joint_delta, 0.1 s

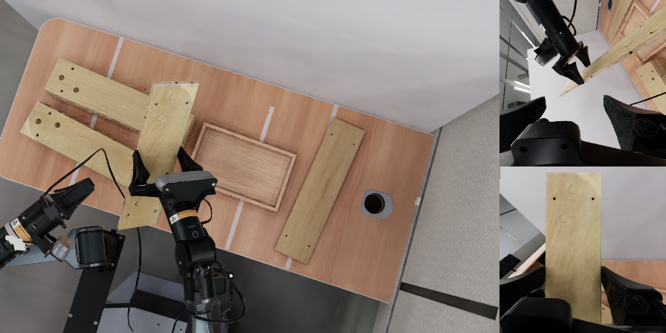R joints 19 51 -56 32 32 2, 240 28 373, 72 63 -29, 42 -73 -54, 91. L joints -67 16 -59 34 61 82, 132 129 417, 83 -54 -13, 4 29 -95, 99. Camera 137 -197 1521, 12 4 -99, 33 -94 0

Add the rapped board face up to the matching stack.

R503493475599541478459 L432482484534497506501
